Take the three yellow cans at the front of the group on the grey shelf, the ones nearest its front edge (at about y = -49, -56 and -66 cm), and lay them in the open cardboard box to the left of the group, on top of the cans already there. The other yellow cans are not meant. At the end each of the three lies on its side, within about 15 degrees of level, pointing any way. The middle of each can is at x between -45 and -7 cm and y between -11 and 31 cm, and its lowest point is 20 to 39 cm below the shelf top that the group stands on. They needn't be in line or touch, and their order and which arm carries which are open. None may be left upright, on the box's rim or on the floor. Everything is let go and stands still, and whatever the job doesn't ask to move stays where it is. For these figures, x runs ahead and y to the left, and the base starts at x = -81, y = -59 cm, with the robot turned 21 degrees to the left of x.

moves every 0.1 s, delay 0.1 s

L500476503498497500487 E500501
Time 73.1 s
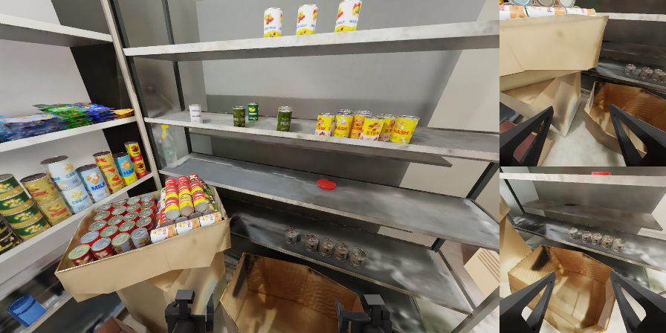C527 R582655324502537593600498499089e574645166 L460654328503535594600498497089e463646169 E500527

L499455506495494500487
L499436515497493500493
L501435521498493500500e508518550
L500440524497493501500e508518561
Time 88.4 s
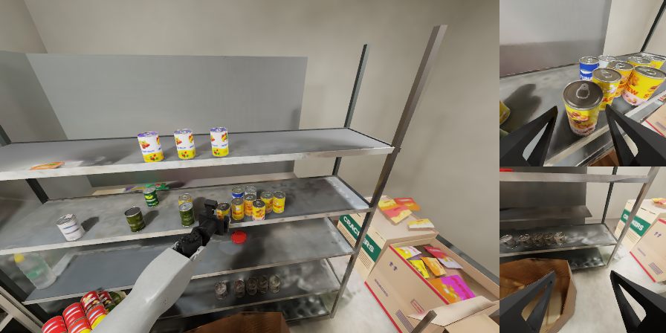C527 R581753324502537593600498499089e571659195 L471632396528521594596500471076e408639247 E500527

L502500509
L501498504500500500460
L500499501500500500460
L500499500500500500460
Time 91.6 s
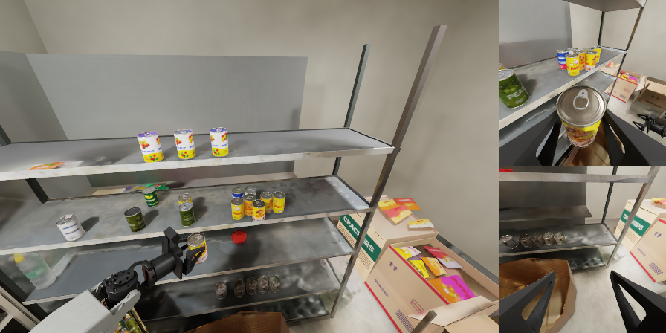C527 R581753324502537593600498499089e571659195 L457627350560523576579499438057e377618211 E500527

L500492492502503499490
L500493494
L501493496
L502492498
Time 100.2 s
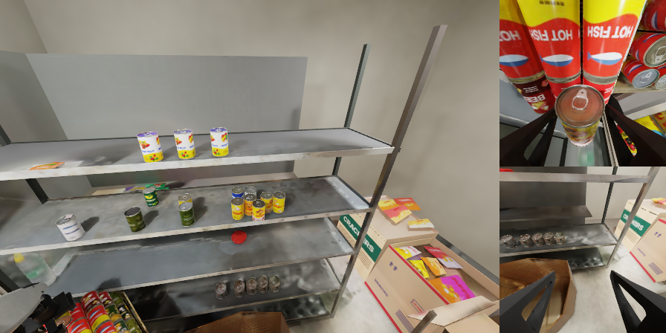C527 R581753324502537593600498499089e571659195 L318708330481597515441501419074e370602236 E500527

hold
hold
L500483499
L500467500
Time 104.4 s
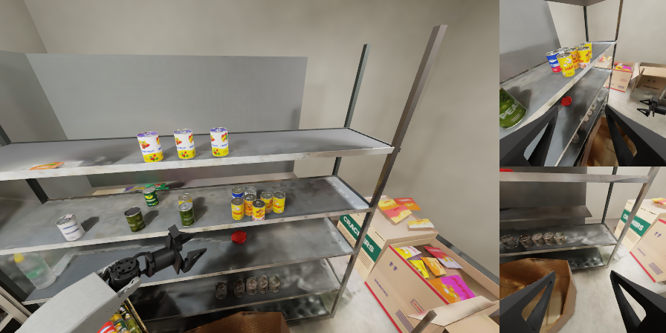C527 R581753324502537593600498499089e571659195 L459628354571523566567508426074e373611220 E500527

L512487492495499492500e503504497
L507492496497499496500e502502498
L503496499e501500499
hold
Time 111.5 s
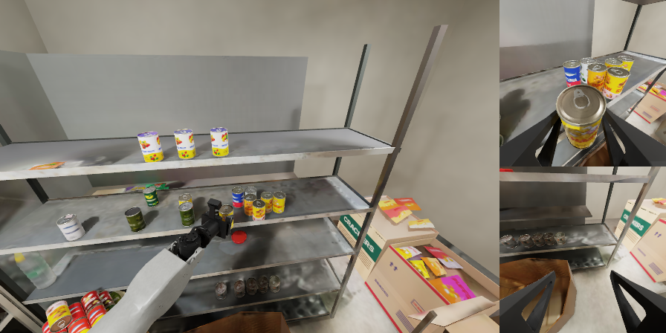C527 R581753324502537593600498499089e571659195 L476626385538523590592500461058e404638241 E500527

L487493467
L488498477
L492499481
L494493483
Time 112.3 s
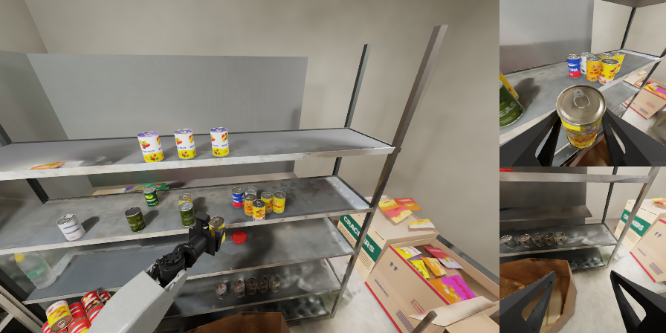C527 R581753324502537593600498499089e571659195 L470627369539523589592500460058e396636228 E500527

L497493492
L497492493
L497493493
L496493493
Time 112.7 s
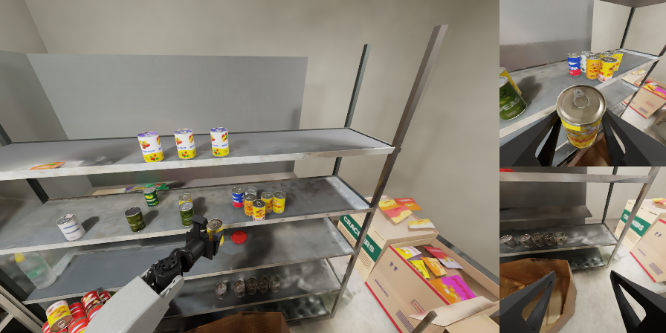C527 R581753324502537593600498499089e571659195 L469627366539523589592500460058e394635225 E500527

L497493496
L499493499
L500491500
L500491500
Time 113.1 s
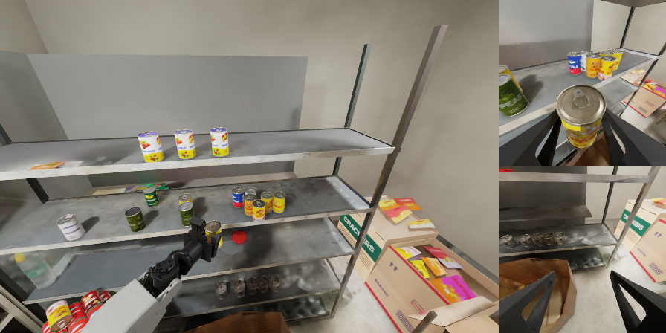C527 R581753324502537593600498499089e571659195 L468627365539523589592501460058e393634223 E500527

L500492500
L500492501
L500494501
L500496500
L500496500
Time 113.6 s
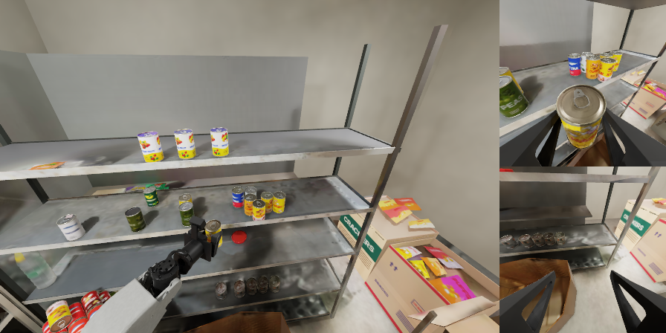C527 R581753324502537593600498499089e571659195 L468626365539521590592500460058e393634223 E500527

L500497500
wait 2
L498499501e499498500
L494499502502500502490e499498498
L489499504505501504490e498497496
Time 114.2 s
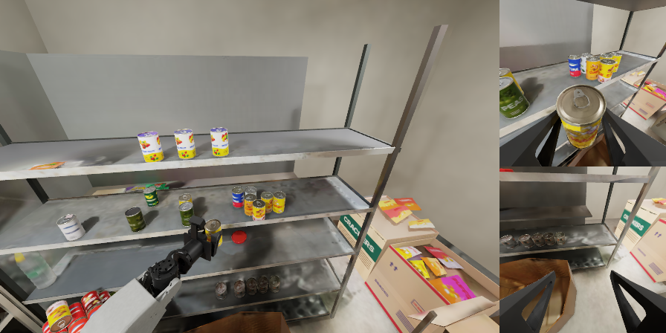C527 R581753324502537593600498499089e571659195 L468625365539521590592501460058e393634223 E500527

L482502505507501507490e496497493
L478506505507501509490e495496491
L474508504508502512490e494495490
L472511502509503515490e493494488
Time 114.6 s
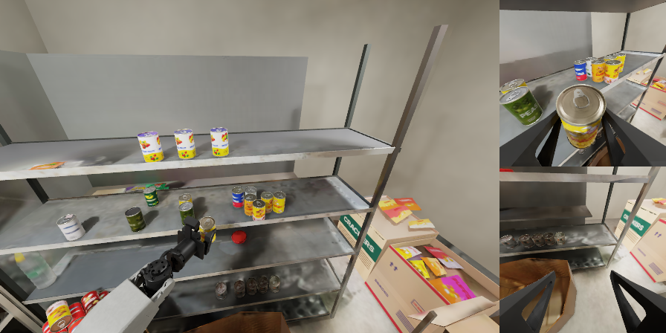C527 R581753324502537593600498499089e571659195 L459625367539513591590517459058e391633220 E500527

L470514500510505517490e493493487
L469520498508507520490e492492486
L466527495507508523490e492492485
L464533491505509526490e491491485
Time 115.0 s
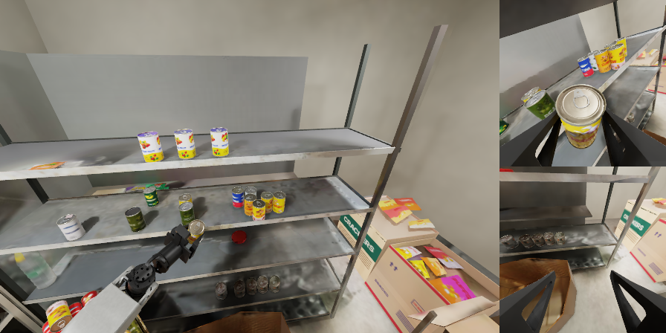C527 R581753324502537593600498499089e571659195 L448630367546512588575548455058e388630216 E500527

L462540488502510528490e491490484
L459548483500511530490e490489485
L454553479497512532490e490488485
L447559474493513533490e491488485
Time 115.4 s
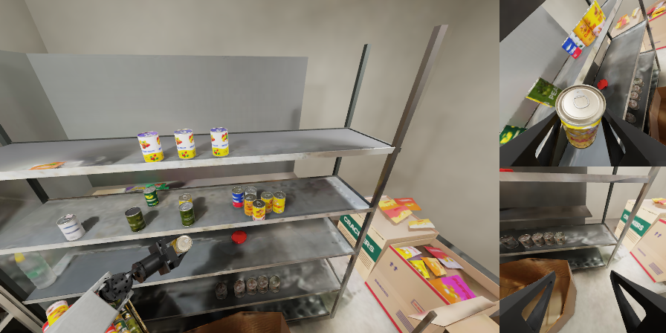C527 R581753324502537593600498499089e571659195 L432647360552531580538575446058e385627210 E500527

L440562470490512534490e491488486
L432561466488511534490e491487486
L427559460485511533490e491487487
L421554456483509532490e491487487
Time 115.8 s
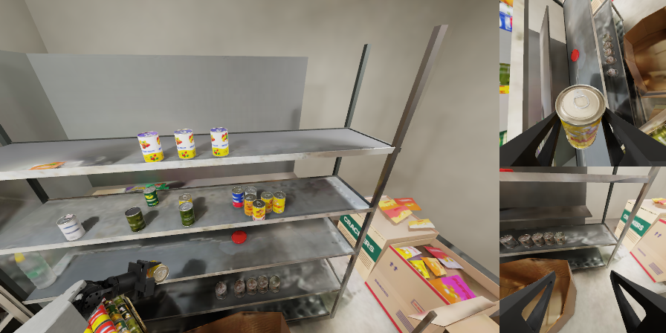C527 R581753324502537593600498499089e571659195 L406671347541567562486572432058e381622205 E500527

L417547454482508531490e492487488
L417539452481507530490e493488489
L419529452482506528490e493488490
L424520454483504525490e494489491
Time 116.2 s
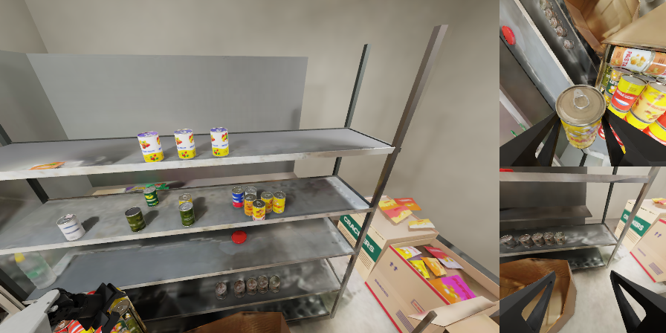C527 R581753324502537593600498499089e571659195 L373687328512592537451538421058e378618201 E500527

L431514456483503522490e494490493
L440508461485502518490e495491494
L451503469488501515490e496492495
L463500477492500511490e497494496
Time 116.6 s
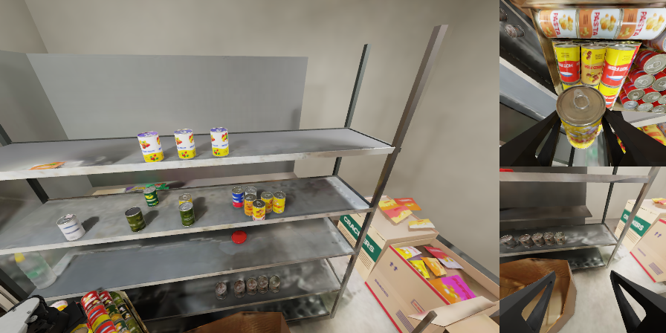C527 R581753324502537593600498499089e571659195 L349691313488598518441507420058e377616199 E500527

L478500485495500507490e498496497
L489501492498499503490e499497499
L495501496
L496500497
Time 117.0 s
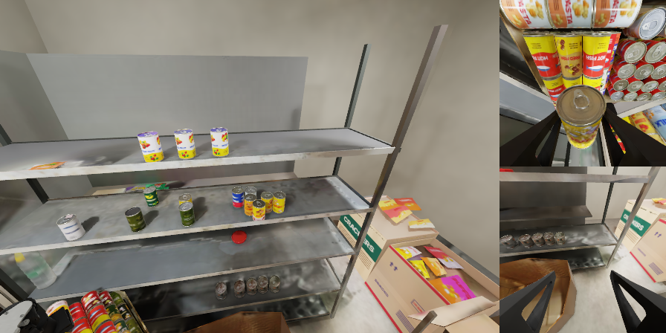C527 R581753324502537593600498499089e571659195 L345691310483597514440501420058e376615198 E500527

L496500498
L496500498
L496499498
L497499499
L498499499
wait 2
L498502501
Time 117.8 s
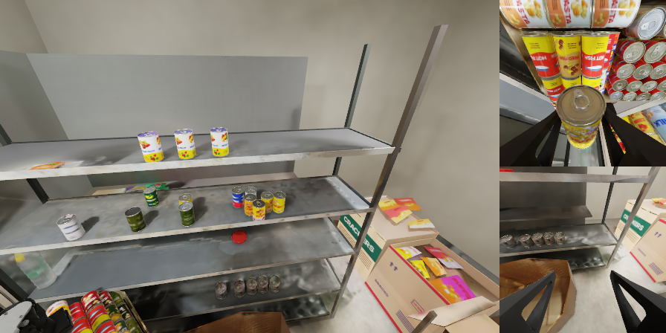C527 R581753324502537593600498499089e571659195 L344691309483597514440501420058e376614198 E500527

L497504502
L497505503e492489506
L497505503e490486507
L495502503
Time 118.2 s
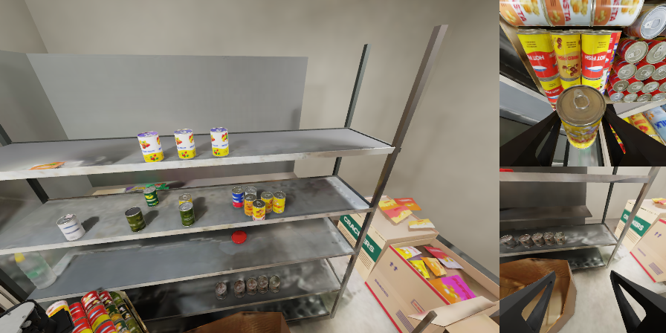C527 R581753324502537593600498499089e571659195 L344693310483597514440501420058e375613199 E500527

L494503503
L498505503
L499505503e495492506
L499505503e494490507
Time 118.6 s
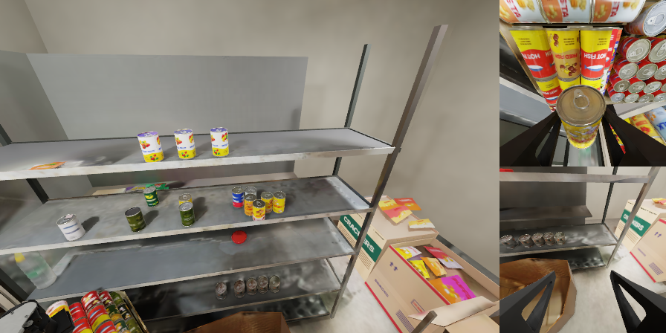C527 R581753324502537593600498499089e571659195 L343696311482597514440501420058e373611201 E500527

L495502504
L495502505
L497504505
L499506503
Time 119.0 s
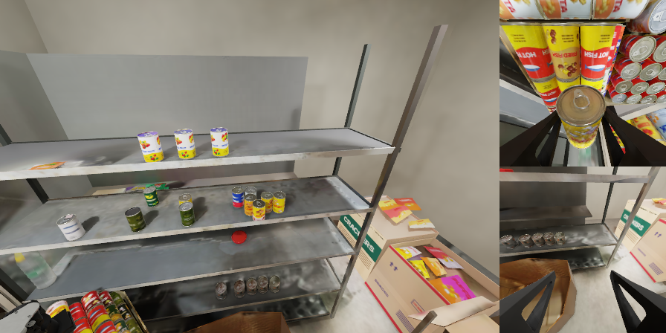C527 R581753324502537593600498499089e571659195 L341698312482597514440500420058e372610203 E500527

L499505503e497495506
L499505503e496494507
L496503504
L496502505
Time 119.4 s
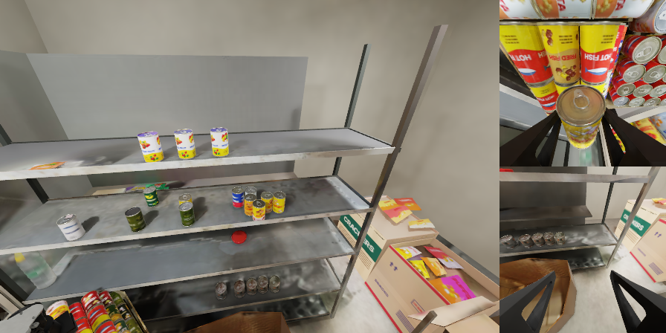C527 R581753324502537593600498499089e571659195 L341701312482598513440500420058e372610205 E500527

L498503505
L499506503
L499507502
L500506502e499497506
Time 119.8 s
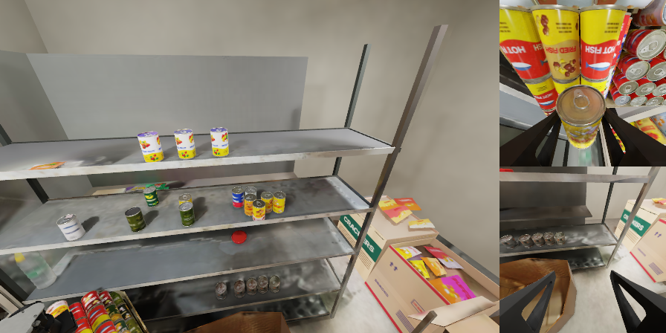C527 R581753324502537593600498499089e571659195 L339703313482597514441500419058e372610207 E500527

L501506502e498496506
L498503503
L498503504
L500505503
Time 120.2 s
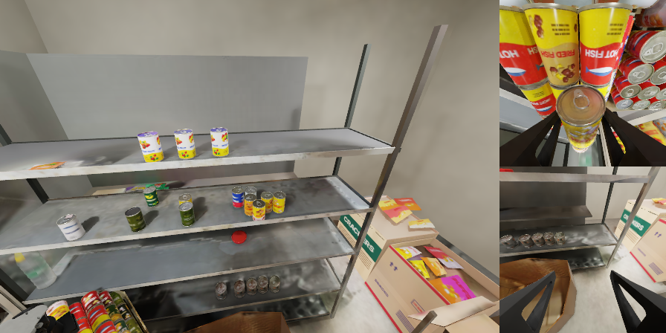C527 R581753324502537593600498499089e571659195 L339705313482597513440500420058e372610208 E500527

L501507502
L501508501
L501507500
L501508499
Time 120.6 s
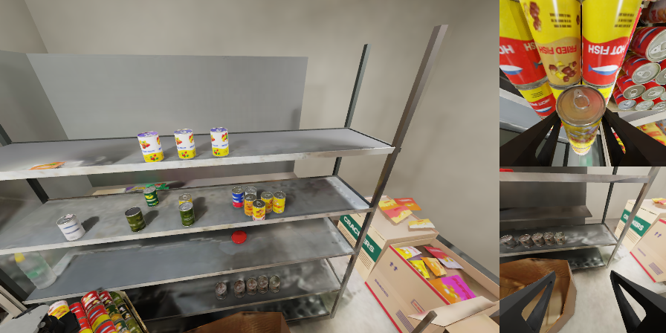C527 R581753324502537593600498499089e571659195 L339707315482597515440501420058e373612210 E500527

L501509498e500499504
L500500500
L500500500
L501502498
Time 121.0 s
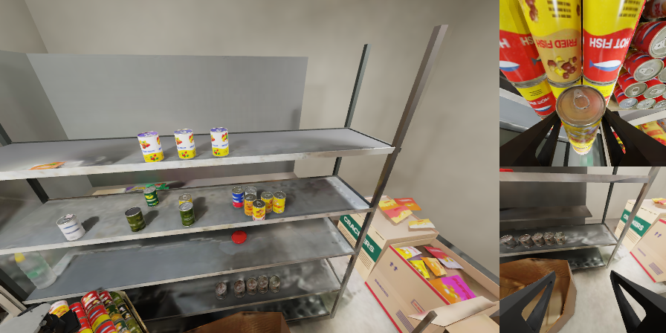C527 R581753324502537593600498499089e571659195 L338707315481597515440501420058e372611211 E500527

L501503498
L502503497500500500518
L502503498500500500518
L503503498500500500517
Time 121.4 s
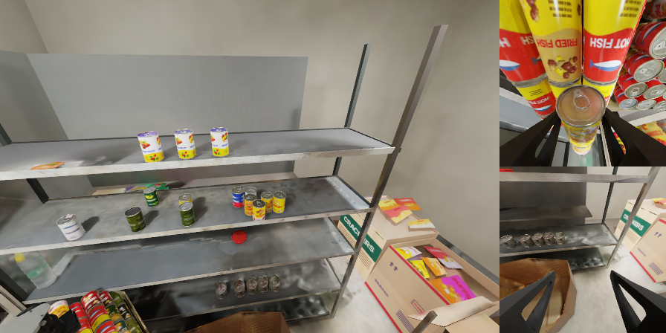C527 R581753324502537593600498499089e571659195 L337707316481597515441501419072e372611211 E500527

L503502498
L502502498
L501501498
hold
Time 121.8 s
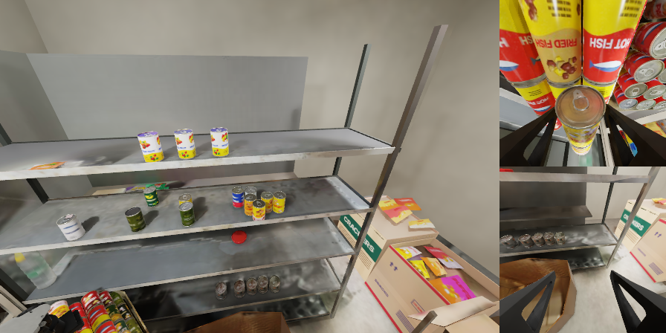C527 R581753324502537593600498499089e571659195 L338708315481597515441501420075e372611210 E500527

L501484499
L500468500
L499458500
L496455502
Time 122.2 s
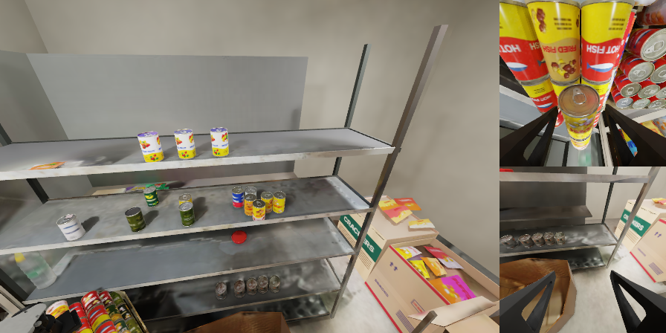C527 R581753324502537593600498499089e571659195 L338699314482597515441501419075e370606208 E500527

L499458500
L500462497
L501479495
L501495496
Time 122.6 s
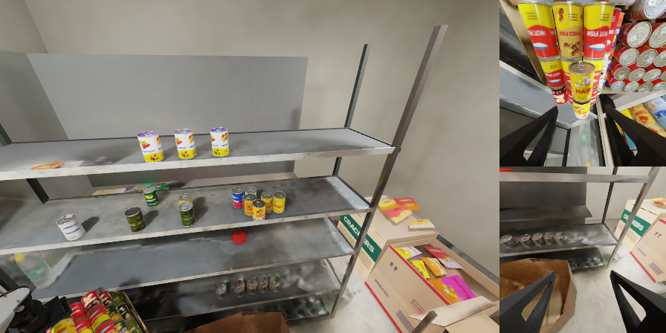C527 R581753324502537593600498499089e571659195 L337685316481597516441502419075e365597206 E500527

L502502497
L502501498
hold
hold
